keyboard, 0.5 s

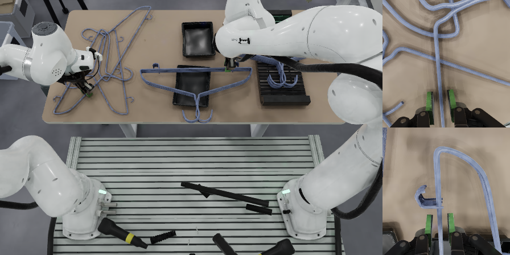R 142 878 670, -2 100 -1, 2 -1 -100, 20. L -426 931 584, 1 100 -1, 82 -1 -57, 20. Camera 945, 0 91 42, 100 0 0

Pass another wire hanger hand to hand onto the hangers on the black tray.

R> a25 r46 w10 L> f1 x20
